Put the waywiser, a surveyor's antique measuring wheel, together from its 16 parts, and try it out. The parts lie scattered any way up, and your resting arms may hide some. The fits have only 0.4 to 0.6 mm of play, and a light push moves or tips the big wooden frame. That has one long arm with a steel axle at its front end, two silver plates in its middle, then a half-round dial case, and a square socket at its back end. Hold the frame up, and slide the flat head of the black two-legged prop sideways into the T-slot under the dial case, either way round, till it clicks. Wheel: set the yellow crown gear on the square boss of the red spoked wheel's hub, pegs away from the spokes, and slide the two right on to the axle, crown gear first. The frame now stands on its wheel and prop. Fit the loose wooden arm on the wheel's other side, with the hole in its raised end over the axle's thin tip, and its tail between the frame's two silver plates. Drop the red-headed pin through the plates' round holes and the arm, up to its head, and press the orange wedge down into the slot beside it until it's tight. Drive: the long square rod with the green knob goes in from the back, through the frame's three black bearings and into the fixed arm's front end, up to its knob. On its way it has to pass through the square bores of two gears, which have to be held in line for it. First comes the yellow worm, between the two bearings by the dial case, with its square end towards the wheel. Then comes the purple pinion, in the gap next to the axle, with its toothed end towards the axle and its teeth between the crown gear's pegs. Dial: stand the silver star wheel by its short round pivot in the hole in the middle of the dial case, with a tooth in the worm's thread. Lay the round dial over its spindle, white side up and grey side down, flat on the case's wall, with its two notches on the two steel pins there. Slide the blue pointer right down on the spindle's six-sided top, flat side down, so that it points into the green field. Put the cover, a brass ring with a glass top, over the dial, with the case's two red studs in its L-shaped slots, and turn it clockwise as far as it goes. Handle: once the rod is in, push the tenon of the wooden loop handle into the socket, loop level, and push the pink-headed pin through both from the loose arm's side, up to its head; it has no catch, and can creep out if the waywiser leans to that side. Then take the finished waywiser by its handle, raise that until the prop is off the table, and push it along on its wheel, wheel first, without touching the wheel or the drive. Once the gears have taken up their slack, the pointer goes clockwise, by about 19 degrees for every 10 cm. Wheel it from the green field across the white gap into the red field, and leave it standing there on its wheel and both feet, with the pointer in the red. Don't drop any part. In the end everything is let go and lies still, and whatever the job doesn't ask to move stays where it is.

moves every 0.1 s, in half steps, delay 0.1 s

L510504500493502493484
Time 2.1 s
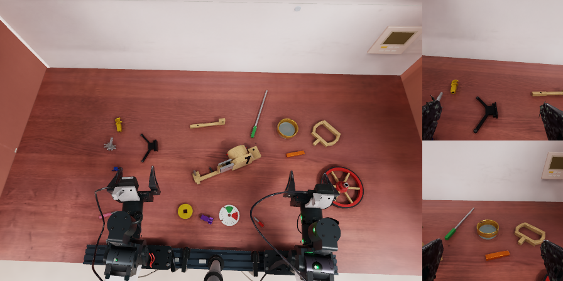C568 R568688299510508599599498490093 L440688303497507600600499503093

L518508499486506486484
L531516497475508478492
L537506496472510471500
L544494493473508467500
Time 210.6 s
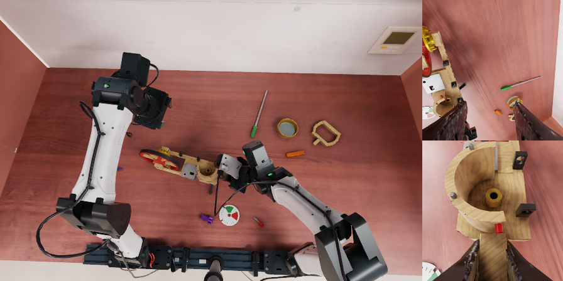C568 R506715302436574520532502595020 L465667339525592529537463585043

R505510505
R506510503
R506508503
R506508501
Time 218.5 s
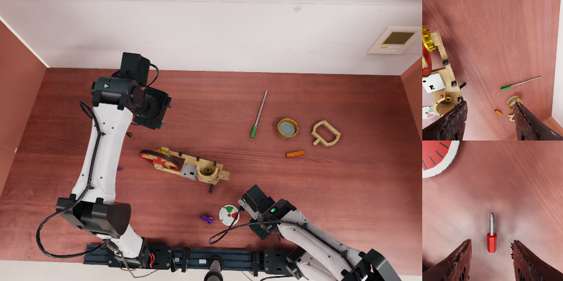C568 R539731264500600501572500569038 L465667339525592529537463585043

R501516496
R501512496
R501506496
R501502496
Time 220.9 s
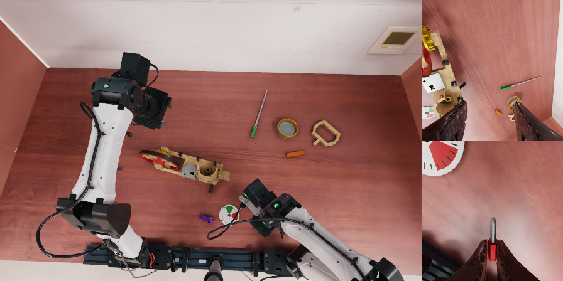C568 R539720268501600500572499570009 L465667339525592529537463585043

R483452588508470503491
R483462590508468503491
R482468596510468504492
R486474595508468501491
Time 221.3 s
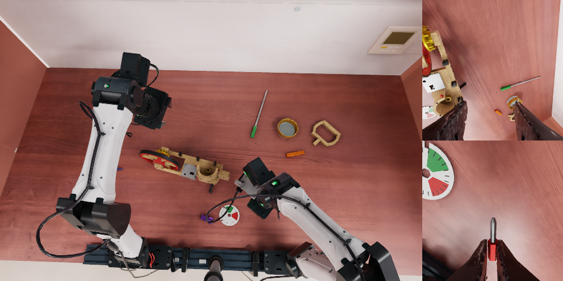C568 R537716279500600501564499577009 L465667339525592529537463585043

R488480599510468502491
R489486604510466502491
R491488604510466502492
R493494604510466500491
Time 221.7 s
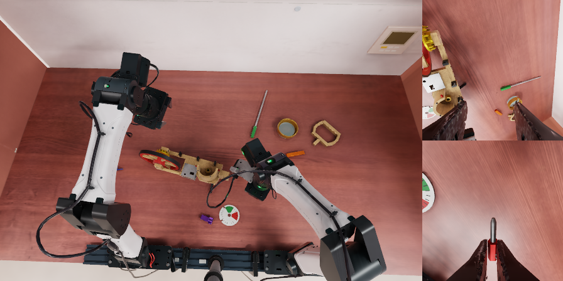C568 R535716295500600502552499586009 L465667339525592529537463585043

R497500605510468500492
R499504603508468499491
R500514599508470499491
R498522597508470499491
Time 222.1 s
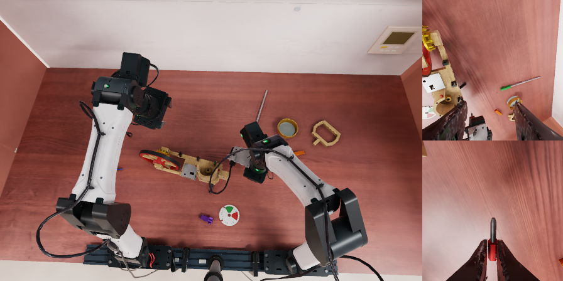C568 R535719307500600502541498591009 L465667339525592529537463585043

R499526589508472499492
R501514565508478499492
R502516551506482499492
R500518547506486501492
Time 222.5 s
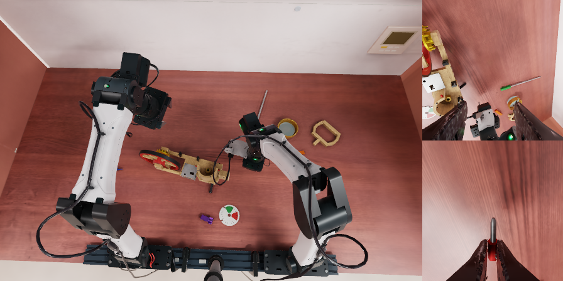C568 R535725317500600503531497595009 L465667339525592529537463585043

R499516542506490501492
R502514523504492501492
R502508514502494500492
R503510507
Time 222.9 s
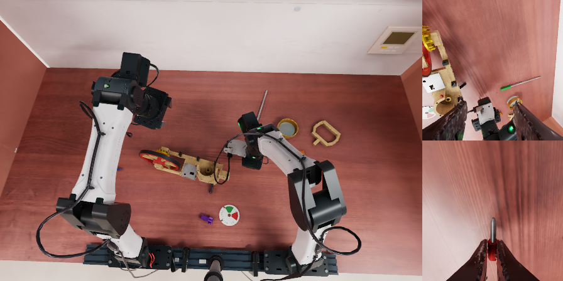C568 R534729319500600503527497596009 L465667339525592529537463585043

R504510503
R504514503
R502518498
R502522498
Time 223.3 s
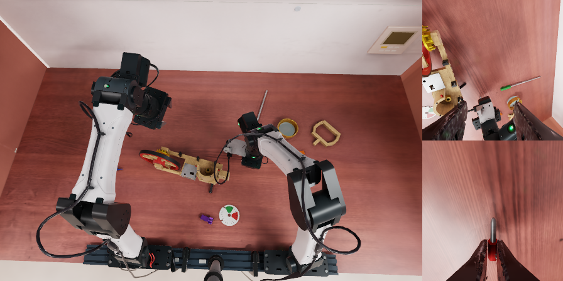C568 R534730320499600504527496596009 L465667339525592529537463585043

R503524496
R503524496
R503518496
R502512498
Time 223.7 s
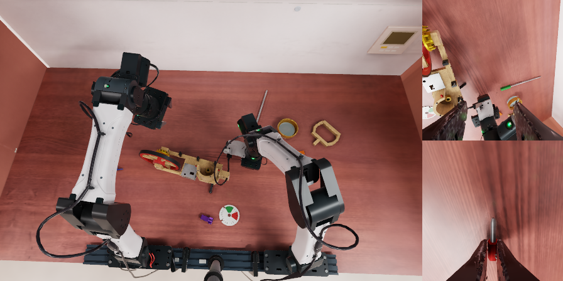C568 R534733320499600504526496596009 L465667339525592529537463585043

R502508498
R502508500
R502508500
R502508500
R502506498
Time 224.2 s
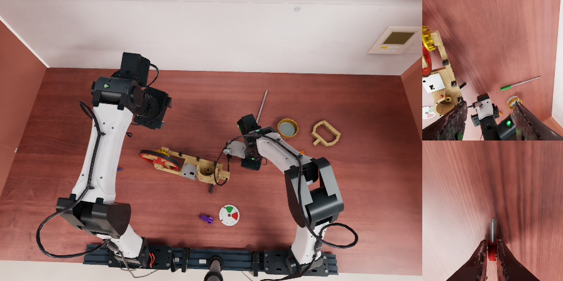C568 R534733320500600504526497596009 L465667339525592529537463585043

hold
hold
hold
R502500500498500500520
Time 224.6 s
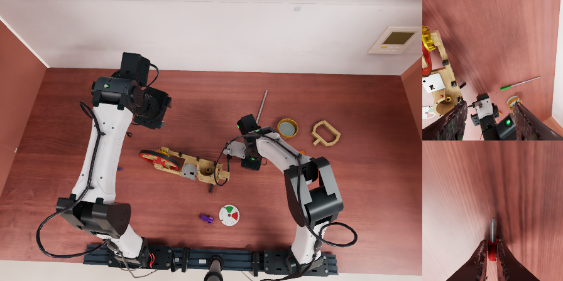C568 R534734320500600504526497597009 L465667339526592529537463585043

R502500500498500500520
R502502498498500500515
R500502498
hold
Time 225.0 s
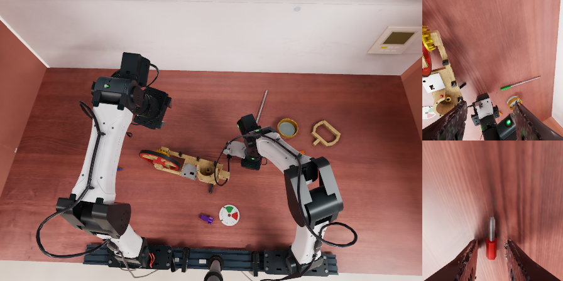C568 R534733320500600504525496597027 L465667339526592529537463585043

hold
R497484504502502500500
R494468511506502503500
R491444515507502505500
R488418522511502506500
R494408523512502516500
R502406523510502526500
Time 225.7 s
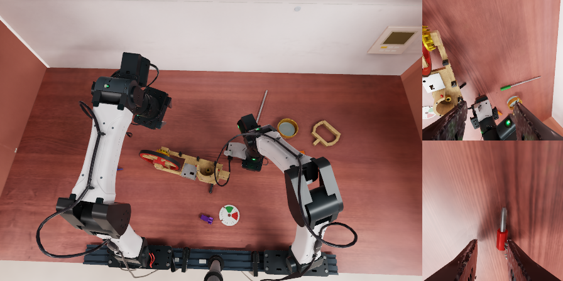C568 R535731317502600499525501597027 L465667339526592529537463585043

R509428518508500540508
R511452520506498550508
R506464511507496556500
R501470504508494560500
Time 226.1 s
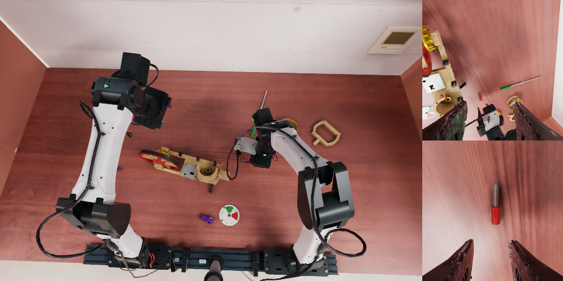C568 R540726318487599496528507596035 L465667339526592529537463585043

R496472499510494562500
R494470501514494565500
R493472503518496564500
R493474503520496564500
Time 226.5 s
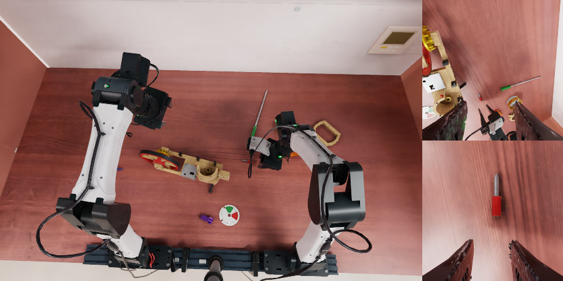C568 R544729317457590497526515595035 L465667339526592529537463585043

R495472503524498561500
R495472503526500561500
R498474502529500558500
R500474502531502558500
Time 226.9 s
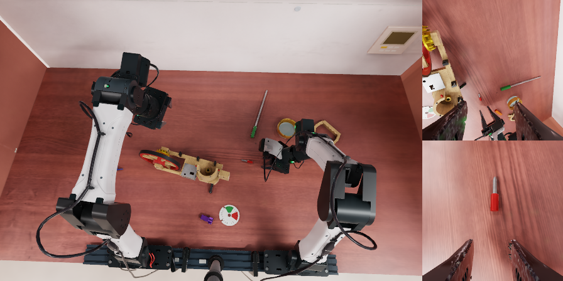C568 R546729317438578506525513596035 L465667339526592529537463585043

R498474500534504554500
R498472498536506555500
R484476499526504541500
R475480502515500529500
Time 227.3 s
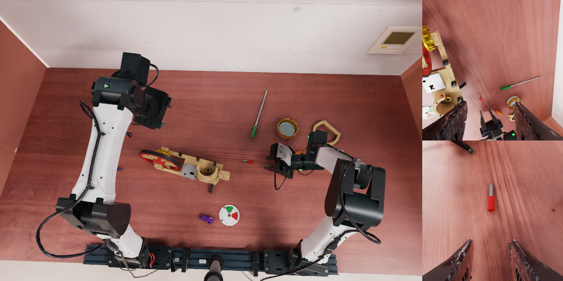C568 R548729317422560519526504596035 L465667339526592529537463585043

R471482503509500520500
R473486504506500515500
R472490499502500512500
R472492499500500512500
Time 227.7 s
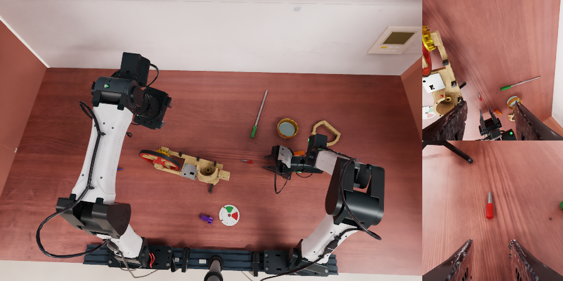C568 R545730318418553523526499596035 L465667339526592529537463585043

R472494499498500510500
R478492500496500510500
R484488499496502510500
R488486500498502510500
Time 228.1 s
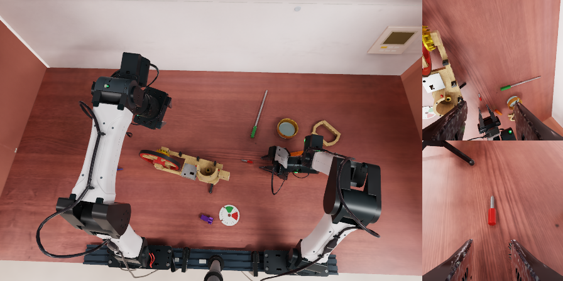C568 R543731318418553522526500597035 L465667339526592529537463585043

R490486500499502508500
R490484500501500508500
R490484500501500508500
R490486500501500506500
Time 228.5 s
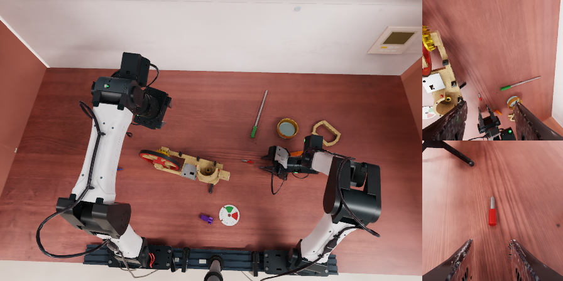C568 R543730318417551522526501596035 L465667339526592529537463585043

R494490501
R496492501
R499492504
R500494502
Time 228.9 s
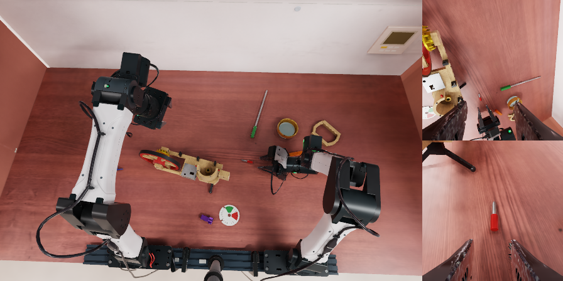C568 R541730318416550522527502596035 L465667339526592529537463585043

R502494502
R502494502
R502494502
R502494502
R502496502
hold
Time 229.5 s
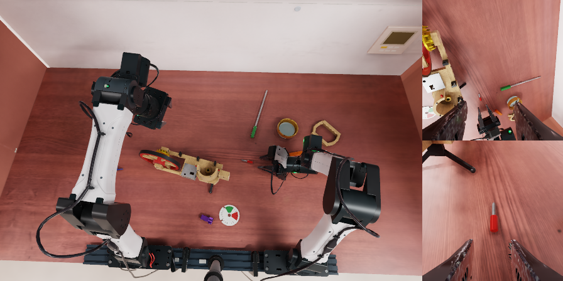C568 R542729318416550522527502596035 L465667339526592529537463585043

hold
hold
R489510506500500498500
R478520509499502496500
R477522504495502495500
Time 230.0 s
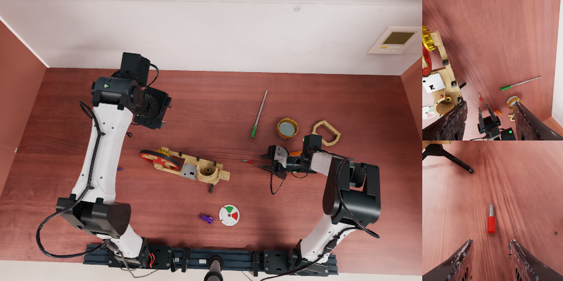C568 R540729320416549524526497597035 L465667339526592529537463585043

R480524497488504498500
R484524499490504498500
R486524502490504498500
R488524496490504498500
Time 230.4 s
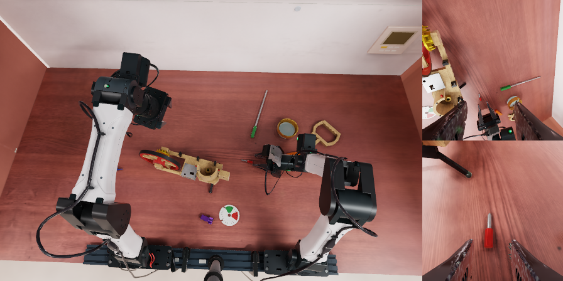C568 R536730321416549524525496597035 L465667339526592529537463585043

R490526496490504500500
R491528494488504500500
R487530496488502500500
R485532493488502500500
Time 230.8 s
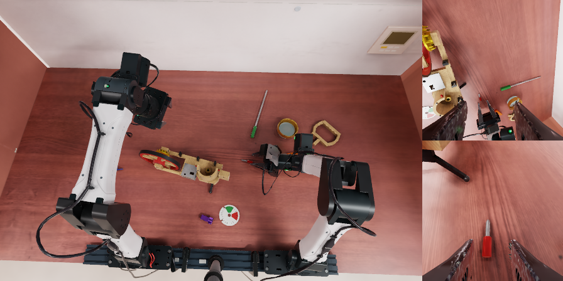C568 R534730321416548525526496597035 L465667339526592529537463585043

R491532492488502500500
R496534489486504500500
R500534490486504500500
R500532490486502500500
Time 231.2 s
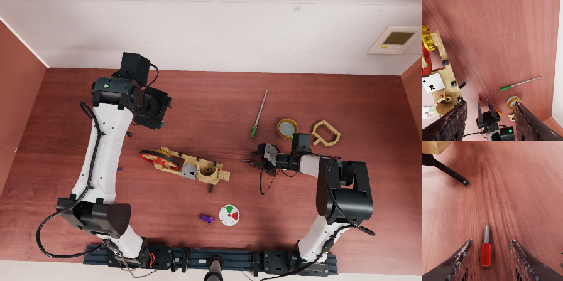C568 R533730322416548525526496596035 L465667339526592529537463585043

R502532490488502498500
R502530490488502498500
R501524492490502498500
R501514496
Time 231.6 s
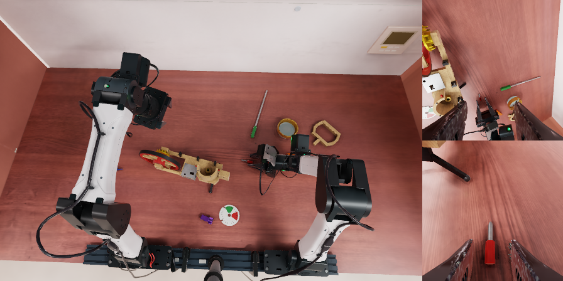C568 R533733321416549523527500596035 L465667339526592529537463585043

R500508498
hold
hold
hold
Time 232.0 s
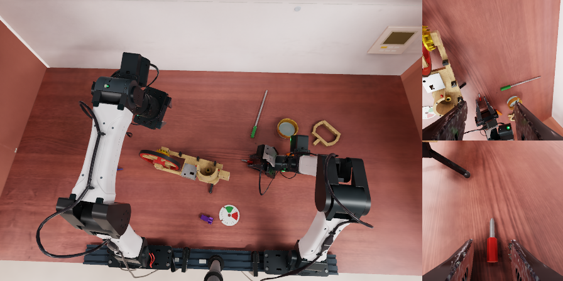C568 R533734320416549523527501596035 L465667339526592529537463585043

R500502500500500500465
R500502500500500500465
R502502500500500498488
R502502500500500498492
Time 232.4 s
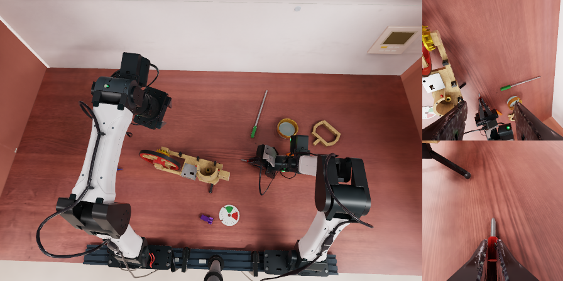C568 R533733320416549523527501596009 L465667339526592529537463585043

R502502500500500498492
R502502500500500498492
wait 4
R503486507504500501492 L479492507502488498500
R504468513506500501492 L455484513503478494500
R505442519508502501492 L438470518509470493500
R508418528513502504492 L430454521515466492500
R495396544521496495492 L455456513515476494500
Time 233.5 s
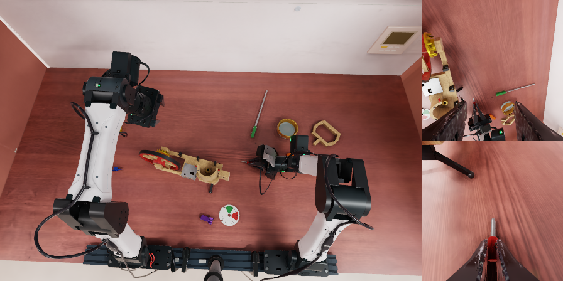C568 R533732319416551521527506596009 L457666342523591533526461588043

R479382553524488488492 L477462502511486496500
R459388562526480478492 L492470501509494497500
R445400562525474472492 L496476501508496499500
R457424552524480476492 L496476501508496499500
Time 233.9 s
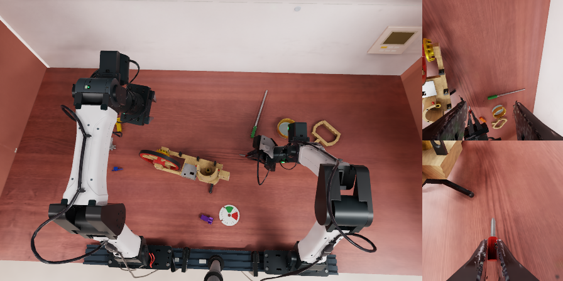C568 R529721323420558515521504598009 L455664342523590536522459589043

R456426543524480476492 L494476501508496499500
R454422535519478473492 L494478501506498499500
R456424533522480479492 L496482501
R456418531526478480492 L498490502
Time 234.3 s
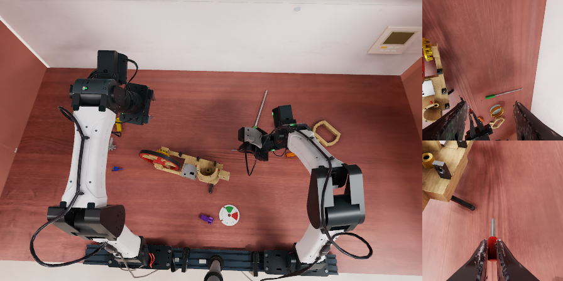C568 R520712328429570506506497600009 L454661343523589539520456588043

R459420515520480477492
R457418517521480481492
R456414511523478482492
R459412501522478479492
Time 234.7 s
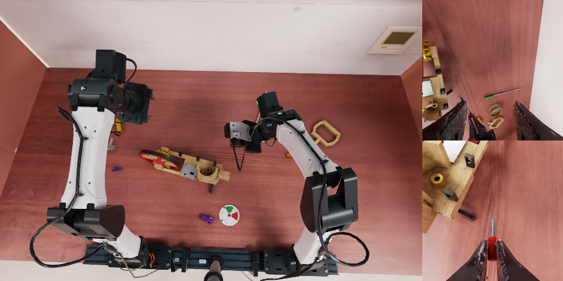C568 R515703327439580501495495600009 L454661343523589539520456588043

R462416500521478481492
R462412496523476482492
R466412486521476481492
R469422489521478483492
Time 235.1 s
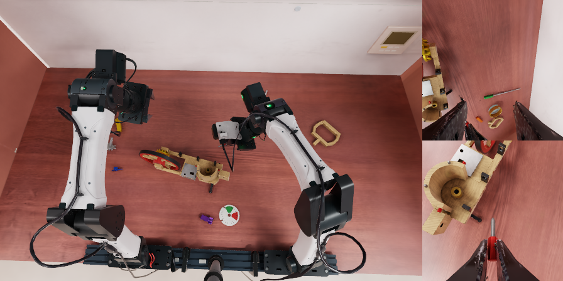C568 R510692322452587497481493598009 L454661343523589540520456587043

R466430484523474482492
R467438478522472475492
R465450476525468474492
R465460480527466472492
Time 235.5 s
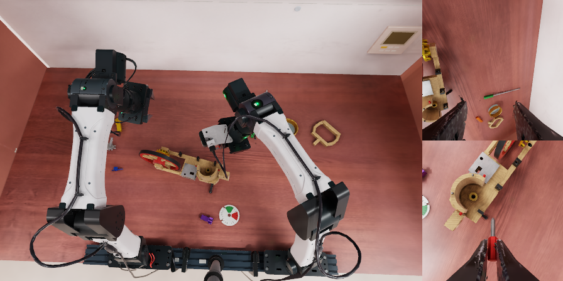C568 R504683317465594497464490593009 L454661343523589540520456587043

R470474487527466472492
R469484493527466472492
R468494497527466472492
R466500498527466472492
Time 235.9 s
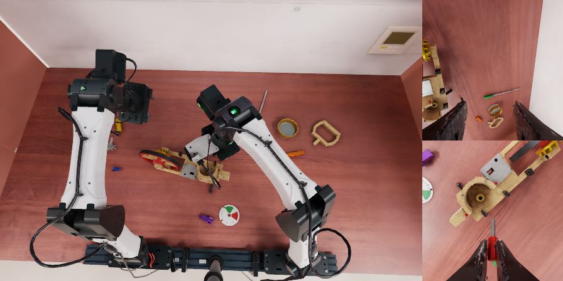C568 R500681313480598501447488584009 L454661343523589540520456587043

R461504504529466472492
R458508507531466475492
R456512509529464474492
R456514507529464474492
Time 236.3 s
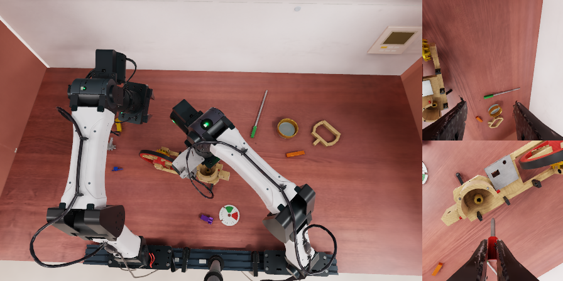C568 R492685311497599511428491569009 L454661343523589540520456587043

R452516506529464474492
R449514504531464475492
R446510505530464477492
R445508503530464477492
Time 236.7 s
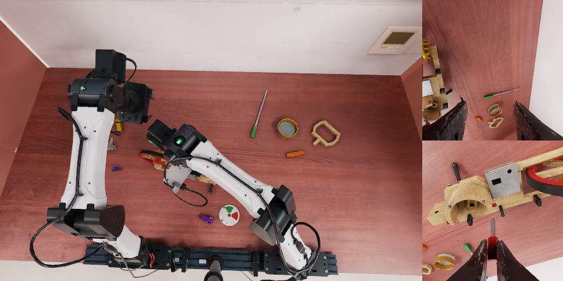C568 R485691309511597523415498552009 L454661343523589540520456587043

R447510501530464477492
R450514498530466477492
R465504502523476486492
R479508505518482489492
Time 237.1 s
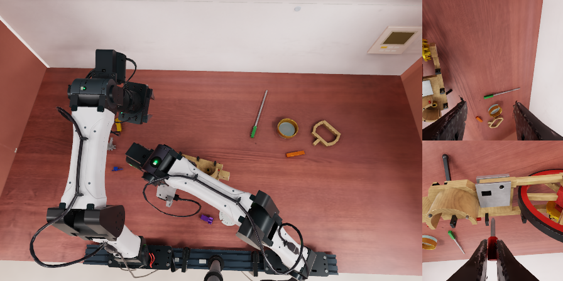C568 R478695307518592535407504537009 L454661343523589540520456587043

R487514508515488492492
R493524503512488490492
R496516497508490491492
R496514499505494495492
